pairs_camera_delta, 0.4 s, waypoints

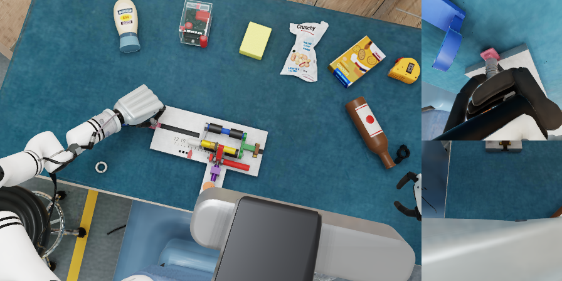R 442 129 926, -55 1 83, 26 -95 18, 28, tips -31 80 135, -35 122 134, -30 80 72, -46 83 67, -64 89 60. L -162 -54 1105, 35 52 78, 72 -68 12, 15, tips 33 85 131, 38 116 130, 32 81 71, 49 85 65, 65 90 57. Camera 1125, 0 -19 -98

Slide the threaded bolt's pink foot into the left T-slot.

R: position x=+0 y=+0 z=+0 grip=+2 thumb thumb_x=+0 thumb_y=+1 thumb_z=+0 index index_x=+0 index_y=-1 index_z=+0 | L: position x=+12 y=+4 z=-1 rotation rx=-0.3 ry=+0.2 rz=-0.3 grip=-15 thumb thumb_x=+0 thumb_y=+0 thumb_z=+0 index index_x=+0 index_y=+0 index_z=+0 ring ring_x=+0 ring_y=+0 ring_z=+0
